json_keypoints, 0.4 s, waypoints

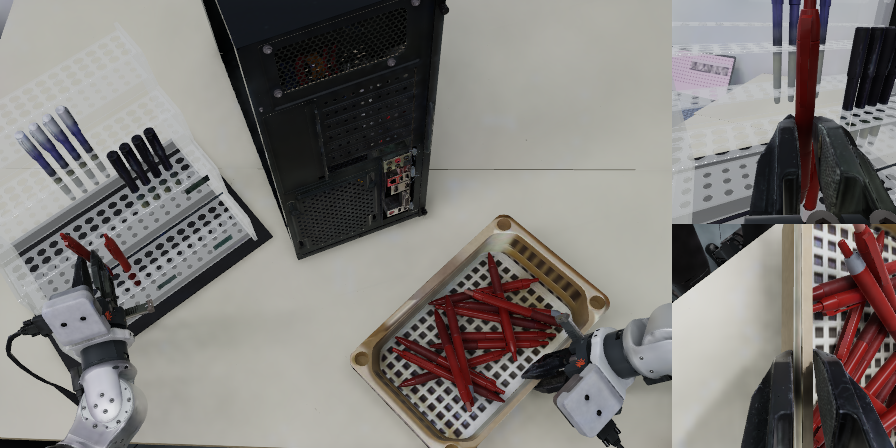R 222 -161 75, -6 65 -76, 61 62 49, 9. L 322 353 165, 94 34 4, 34 -94 3, 9. Camera 20 3 868, 45 8 -89, 5 -100 -7
{"right": {"points": [228.9, -238.2, 166.6, 213.5, -169.6, 68.3, 231.0, -151.8, 82.2]}, "left": {"points": [208.8, 312.0, 160.2, 326.6, 338.9, 165.2, 316.8, 366.2, 164.2]}}

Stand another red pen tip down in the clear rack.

{"right": {"points": [229.1, -238.1, 166.6, 216.1, -166.8, 70.5, 228.4, -154.3, 80.2]}, "left": {"points": [214.5, 313.9, 153.9, 330.4, 346.1, 158.6, 323.5, 364.9, 158.1]}}
